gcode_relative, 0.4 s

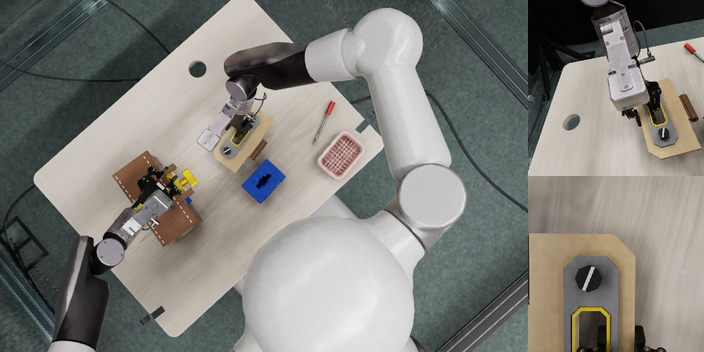R 392 -103 53, -10 33 -94, 98 19 -4, 23. L 391 97 203, 24 -76 -60, -96 -8 -27, 23. Camera 182 -22 1421, 5 -4 -100, -67 -74 0

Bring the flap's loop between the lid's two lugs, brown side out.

T1 G91 G1 X-22.4 Y9.8 Z43.8 A-2.5 B9.8 C-6.4 S0.0
T2 G91 G1 X-25.2 Y-1.4 Z6.4 A-5.9 B-9.6 C-5.1 S23.0
